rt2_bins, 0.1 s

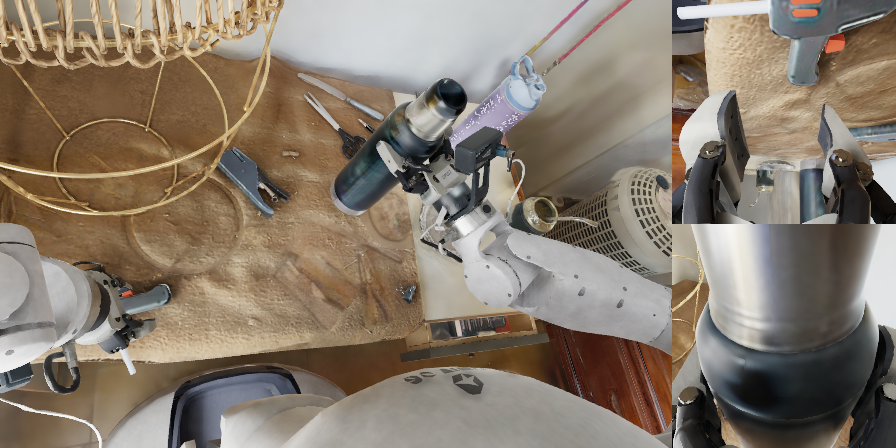R 469 -136 245, 87 50 0, 50 -87 0, 94. L 261 232 85, 11 -34 -93, 95 31 0, 49. Camera 148 195 705, 33 -38 -86, -13 -92 36

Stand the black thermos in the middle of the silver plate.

0 125 117 128 128 128 127 148 128 128 128 128 128 128 153
